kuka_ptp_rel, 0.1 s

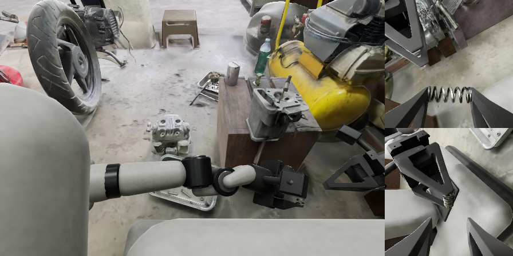R joints -32 106 -53 -121 73 39 -70, 266 -247 322, -14 88 -46, 29 -41 -87, 37. L joints -30 38 -78 -123 -5 2 -24, 255 -182 295, -16 -92 -35, -86 30 -41, 46. Torso joints 0. Base. Camera 66 61 723, 68 1 -73, 1 -100 -1

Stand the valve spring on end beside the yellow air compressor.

R: PTP_REL {A1 0.08, A2 -0.06, A3 -0.24, A4 -0.37, A5 0.24, A6 -0.11, A7 0.88}
R: GRIP(37.5)
L: GRIP(34.7)
